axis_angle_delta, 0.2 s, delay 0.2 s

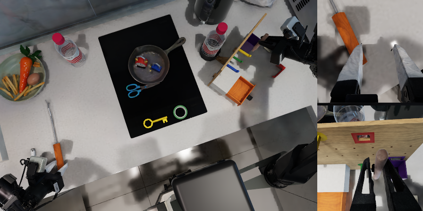R 403 -408 193, 74 43 -52, 47 -88 -6, 10. L 290 366 78, 44 -41 -80, -52 -84 15, 33. Camera 230 24 906, 15 -6 -99, -38 -93 0

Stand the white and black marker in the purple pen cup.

right position: 3.6 -2.7 0.6; rotation: -0.78 -0.59 0.19 2.5; gripper: 0.0
left position: -1.2 5.3 -0.5; rotation: 0.43 0.14 0.89 8.5; gripper: 3.4
